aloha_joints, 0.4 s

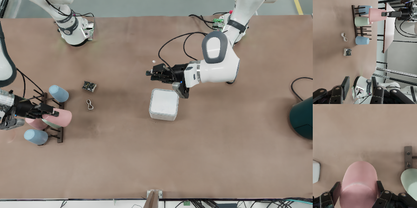R joints -7 16 4 -105 31 118 -23, 629 -454 248, 1 46 -89, 10 -88 -46, 64. L joints -18 16 -19 -110 -78 127 24, 474 -1 335, -17 -90 -40, -1 -41 91, 40. Camera 873 34 1054, -35 -1 -94, 0 100 -2
[-0.307, 0.279, -0.327, -1.923, -1.363, 2.208, 0.427, 0.47, -0.127, 0.281, 0.069, -1.836, 0.538, 2.066, -0.401, 0.76]

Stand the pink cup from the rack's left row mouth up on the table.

[-0.341, 0.493, -0.384, -1.757, -1.510, 2.209, 0.586, 0.48, -0.176, 0.160, 0.098, -2.025, 0.787, 2.074, -0.550, 0.29]
